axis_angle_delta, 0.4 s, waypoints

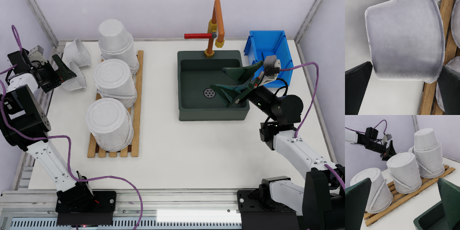R 292 -133 323, 54 78 33, 84 -48 -26, 86. L 471 443 89, 74 -19 -64, 18 -87 47, 79. Camera -171 1 943, 48 1 -88, 0 -100 -1

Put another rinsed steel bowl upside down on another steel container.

right position: 0.0 0.0 0.0; gripper: 8.7
left position: -1.8 -0.3 5.2; rotation: -0.48 0.88 -0.03 0.5; gripper: 3.8
